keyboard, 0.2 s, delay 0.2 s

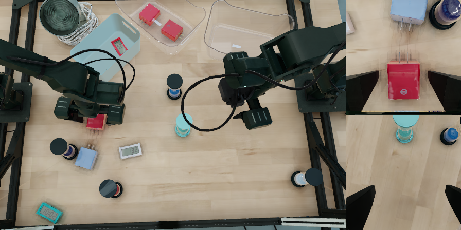R 157 737 246, -33 94 -8, -27 -1 96, 79. L -224 884 228, -2 98 -20, -99 0 10, 78. Camera 909, 1 96 27, 100 -1 0

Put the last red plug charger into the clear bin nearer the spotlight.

L> x41
